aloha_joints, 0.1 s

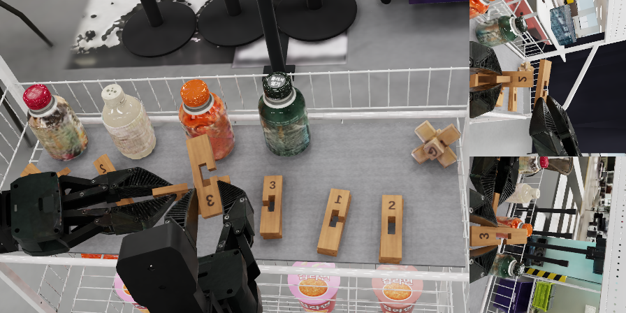R joints -16 -36 56 -126 -43 27 -53, 484 -19 193, 93 23 -28, 27 -95 12, 24. L joints -33 44 -61 -77 40 -19 -36, 512 50 147, 33 -92 -19, -94 -30 -15, 8. Camera 151 -202 733, 56 24 -79, 14 -97 -19
[-0.573, 0.774, -1.073, -1.344, 0.696, -0.337, -0.632, 0.08, -0.284, -0.633, 0.981, -2.197, -0.748, 0.469, -0.929, 0.26]

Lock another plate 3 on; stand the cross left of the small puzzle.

[-0.571, 0.766, -1.075, -1.332, 0.695, -0.340, -0.632, 0.00, -0.286, -0.623, 0.998, -2.177, -0.717, 0.449, -0.916, 0.00]
